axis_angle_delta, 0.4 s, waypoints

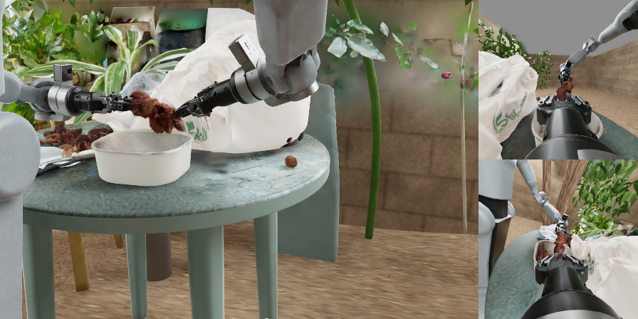R 346 -260 154, 23 90 -38, 94 -11 31, 13. L 383 -148 155, -14 -99 1, -99 14 1, 29. Camera -605 -702 359, 91 29 -29, 30 -95 0

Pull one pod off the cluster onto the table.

right position: -0.3 -3.7 -2.0; rotation: -0.42 0.59 -0.69 11.3; gripper: 0.0
left position: 0.1 0.1 0.0; rotation: 0.61 0.10 0.79 0.2; gripper: 0.0
